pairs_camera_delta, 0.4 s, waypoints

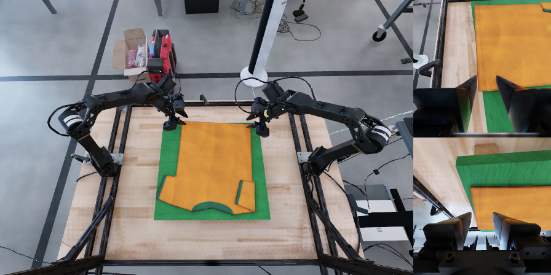R 191 -66 914, -61 31 73, -6 90 -43, 36. L -101 -82 928, 61 42 67, -13 89 -44, 35. Camera 931, -1 -42 -91

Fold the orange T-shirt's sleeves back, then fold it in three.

R: position x=-15 y=+92 z=-48 rotation rx=+0.3 ry=+1.4 rz=-4.6 grip=+1 | L: position x=-23 y=+62 z=-38 rotation rx=+8.9 ry=+5.4 rz=+25.8 grip=+1
